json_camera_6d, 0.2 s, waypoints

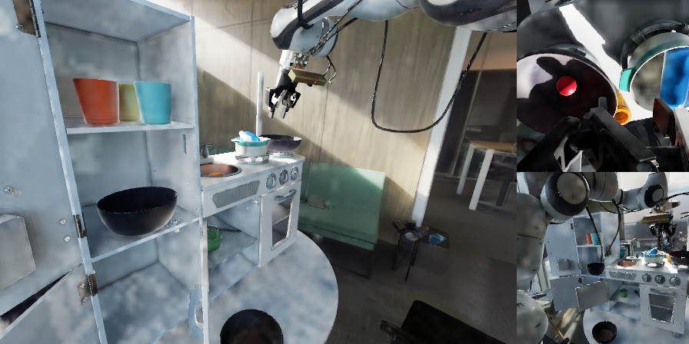R 69 -209 832, -24 81 54, -85 9 -52, 48. Camera 643, 4 -96 -27
{"arm": {"position": [0.069, -0.209, 0.832], "rotation": [0.473, 0.580, -0.663, -0.847, 0.094, -0.523], "gripper": 0.048}}

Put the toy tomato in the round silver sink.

{"arm": {"position": [0.099, -0.209, 0.880], "rotation": [0.390, 0.612, -0.688, -0.897, 0.083, -0.434], "gripper": 0.048}}
